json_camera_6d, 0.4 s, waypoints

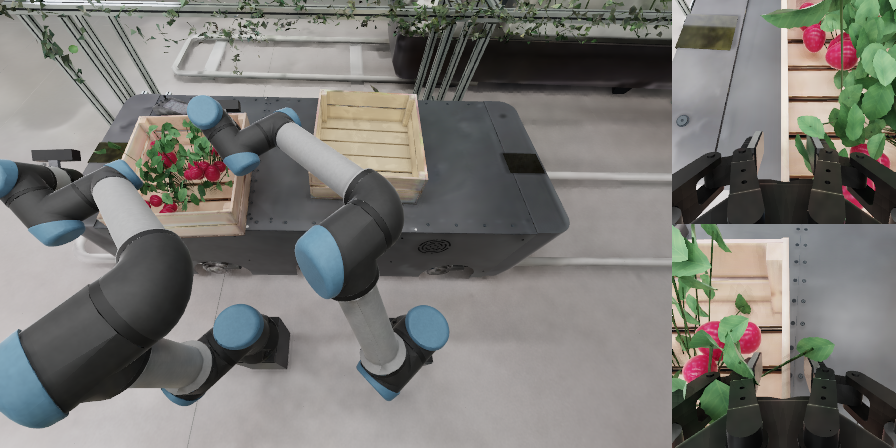R -323 -272 944, -6 -4 100, 100 -5 6, 39. L -676 -110 830, -6 -8 100, 100 -5 5, 39. Camera 832, 2 -51 -86
{"right": {"position": [-0.323, -0.272, 0.944], "rotation": [-0.046, -0.998, -0.044, 0.997, -0.049, 0.058], "gripper": 0.039}, "left": {"position": [-0.676, -0.110, 0.830], "rotation": [-0.042, -0.996, -0.078, 0.998, -0.046, 0.053], "gripper": 0.039}}

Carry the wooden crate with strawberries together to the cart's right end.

{"right": {"position": [-0.321, -0.258, 0.970], "rotation": [-0.048, -0.998, -0.042, 0.997, -0.050, 0.054], "gripper": 0.035}, "left": {"position": [-0.677, -0.091, 0.859], "rotation": [-0.043, -0.996, -0.075, 0.998, -0.047, 0.052], "gripper": 0.035}}
